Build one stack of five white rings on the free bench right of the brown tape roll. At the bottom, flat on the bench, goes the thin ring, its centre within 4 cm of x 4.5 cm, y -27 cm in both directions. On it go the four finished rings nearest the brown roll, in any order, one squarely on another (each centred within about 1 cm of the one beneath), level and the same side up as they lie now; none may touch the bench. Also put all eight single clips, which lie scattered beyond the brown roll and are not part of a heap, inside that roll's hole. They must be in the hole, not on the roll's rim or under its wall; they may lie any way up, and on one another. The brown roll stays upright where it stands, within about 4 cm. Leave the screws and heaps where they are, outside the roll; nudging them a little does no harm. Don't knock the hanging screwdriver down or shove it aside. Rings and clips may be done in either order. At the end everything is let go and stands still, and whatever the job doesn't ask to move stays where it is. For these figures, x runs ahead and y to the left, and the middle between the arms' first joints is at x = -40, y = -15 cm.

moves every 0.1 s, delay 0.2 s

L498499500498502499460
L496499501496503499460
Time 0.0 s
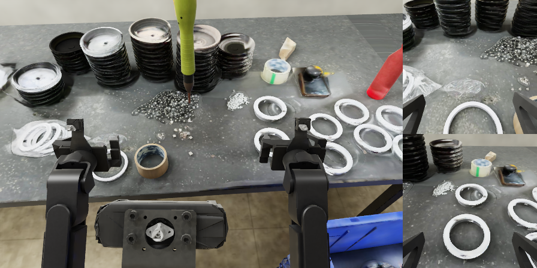C551 R553636357504533594600497497099e562664248 L434639358499536593600501500099e421664249

L489503503491508500460
L481508506487512501473
L470515508484514506489
L470523508480516506500
L469525508480515507500
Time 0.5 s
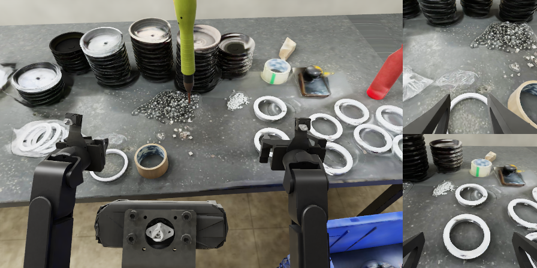C551 R553636357504533594600497497099e562664248 L434642358515550585599499483039e412661253

L470523509482514507500
L479525507485512506500
L485526506488509506500e467474514
L497529502491506503500e478483507
L499528501495503503500
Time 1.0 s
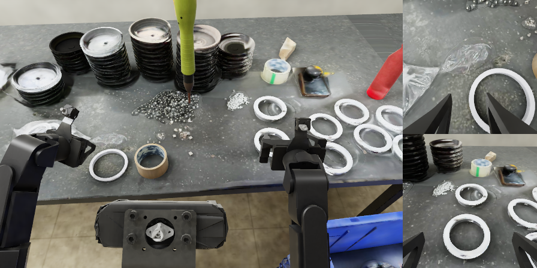C551 R553636357504533594600497497099e562664248 L424654361529575559590500456038e391649262

L504522500
L505519498
L504513498e499499499
L505511497e498499499
L503507497
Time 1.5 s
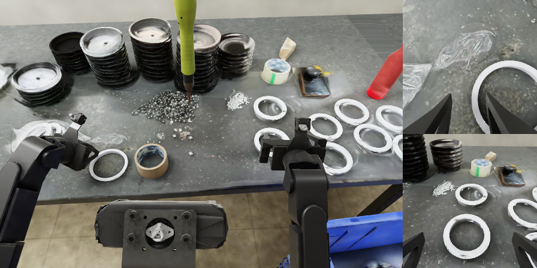C551 R553636357504533594600497497099e562664248 L424661362527578557589502454038e387646263

L500505498
L500505497
L500504497
L500504498
L500503499
hold
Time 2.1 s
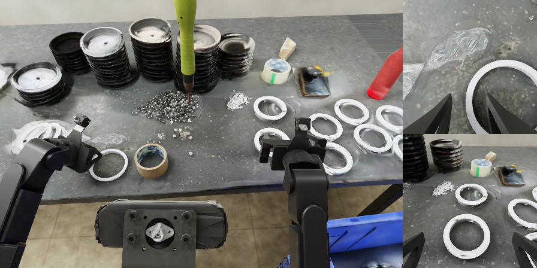C551 R553636357504533594600497497099e562664248 L425663362528578556589501454038e387646263

hold
hold
L499506499
L499513499
L499517499
L499516499
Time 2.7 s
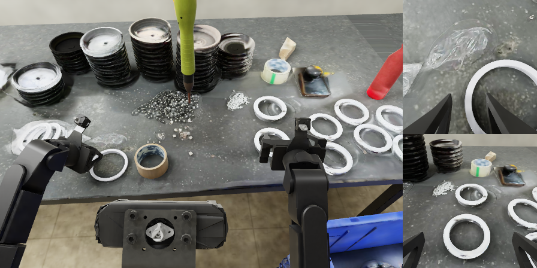C551 R553636357504533594600497497099e562664248 L425664362529578556589500454038e387646263

L500508500
L500504500
L500503499
L500502500
L501501500499500501469
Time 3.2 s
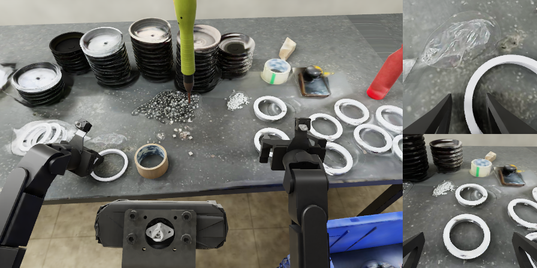C551 R553636357504533594600497497099e562664248 L425667362529578556589500454038e387646262

L501500500499500501469
L501500501499500501482
hold
hold
hold
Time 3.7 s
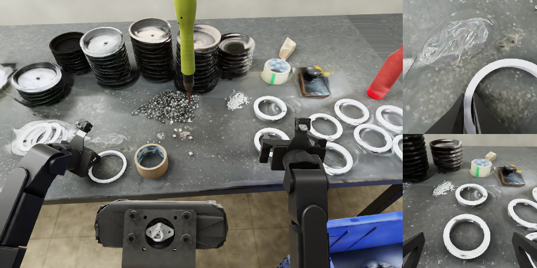C551 R553636357504533594600497497099e562664248 L425667361529578555589500453010e387646262

L501493498500501500500
L502485495
L509474479502507499500
L515465465505512499500
L519466453506514500500
L526469450506515499500e479484471
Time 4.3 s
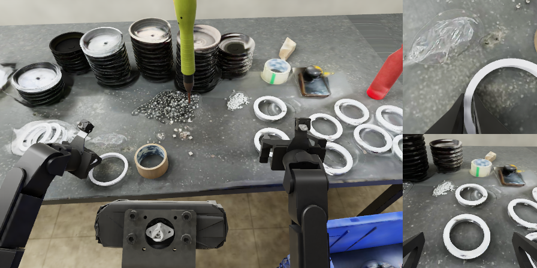C551 R553636357504533594600497497099e562664248 L428664356533579551585498448010e385646260

L539473456505515499500e486489482
L545477461504514500500
L563481475504512498500
L572485485503509497500
L578489502503507496500e536523541
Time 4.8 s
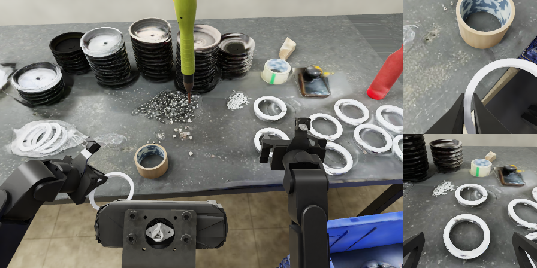C551 R553636357504533594600497497099e562664248 L444654334543578545571501430010e382643254

L574488515504504497500e538518551
L569495523503503499500
L572500528501501498500
L568507535499499499500
L565508539499499499500e550500551
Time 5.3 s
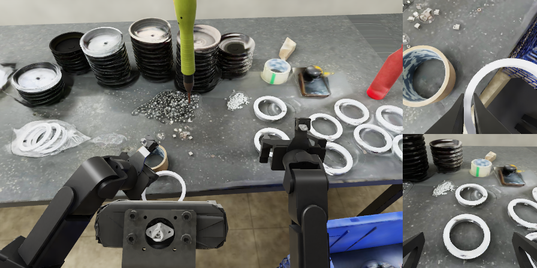C551 R553636357504533594600497497099e562664248 L478653339546576545568502427010e401652272

L559511541499498500500e545494549
L554514542499498503500
L548514537498497501500
L543513531498498500500
L530513525
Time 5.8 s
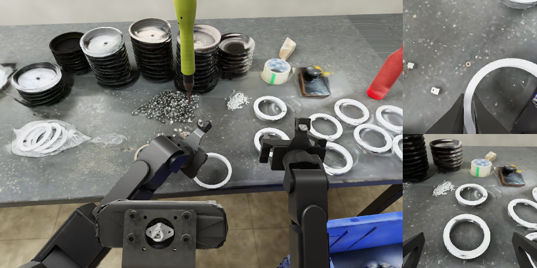C551 R553636357504533594600497497099e562664248 L503659356544578545571501430010e423653290

L523512521499498501500
L516510514
L513507509e506493511
L508501506e501494509
L504496504
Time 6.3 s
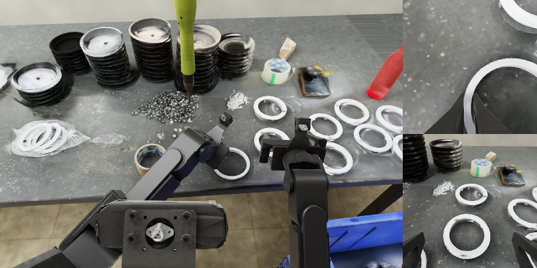C551 R553636357504533594600497497099e562664248 L515667365541579544573500432010e435651297

L501494504
L501495503
L501494503
L501495502
L501495502
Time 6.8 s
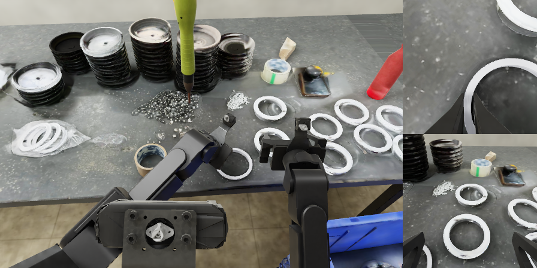C551 R553636357504533594600497497099e562664248 L517667365541579544573500431010e436649298

L501497501
L500498501
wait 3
L500500500500500500511
L500500500500500500511
L500500500500500500509
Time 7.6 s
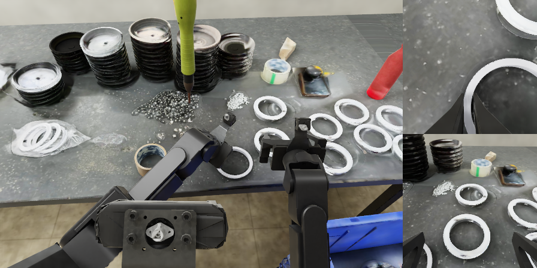C551 R553636357504533594600497497099e562664248 L517666366542579545573500431011e436649299

hold
hold
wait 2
L500492500
L500484500
L500479507505500496500
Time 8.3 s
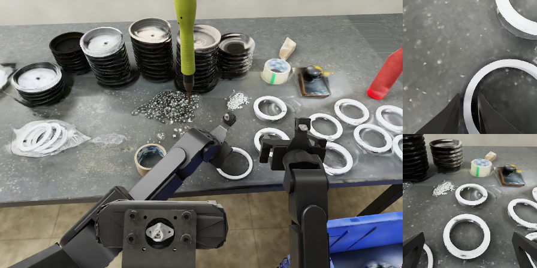C551 R553636357504533594600497497099e562664248 L517666366541580544573500431020e435649299

L498478513509501493500
L492488523512502488500
L485497533516502485500
L474509538514500488500
L473517536510500490500
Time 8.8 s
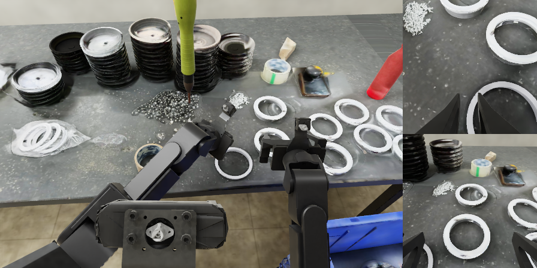C551 R553636357504533594600497497099e562664248 L520656371556563553569500428020e433648300

L471514532503499497500
L467509529497499503500
L461500523491499511500
L455498519485498518500
L456494515485498518500
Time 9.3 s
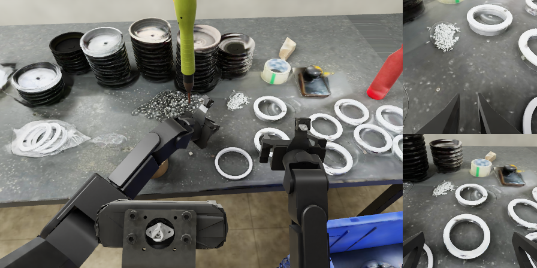C551 R553636357504533594600497497099e562664248 L508659386562557554567499425020e425643304

L459494513485497518500
L464502509485497516500
L470507508487498514500
L480516505491498510500
L489522503494498507500
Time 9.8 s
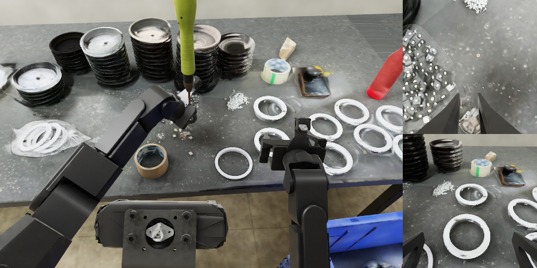C551 R553636357504533594600497497099e562664248 L493657390542582539568500427020e422633313

L497526499496500505500
L502524498497500503500
L502515498
L505509497
L505506497
